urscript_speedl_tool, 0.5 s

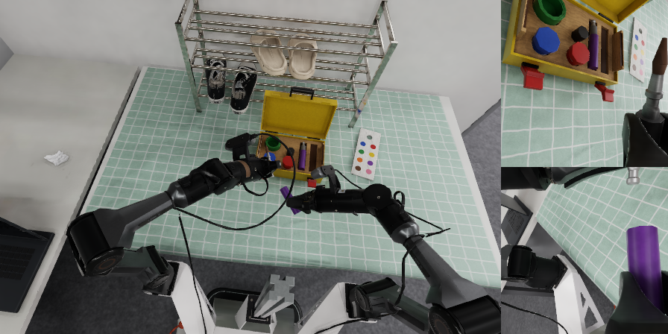R 131 696 298, -79 57 22, 60 65 46, 21. L 70 676 393, 58 65 48, 78 -61 -12, 17. Camera 910, 2 87 50, 100 -3 0

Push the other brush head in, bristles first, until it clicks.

speedl(in_tool([0.000, 0.000, 0.000, 0.00, 0.00, 0.00]), a=5) # right
rq_move(255) # right
speedl(in_tool([0.000, 0.002, 0.000, 0.01, 0.00, 1.98]), a=5) # left
rq_move(255) # left
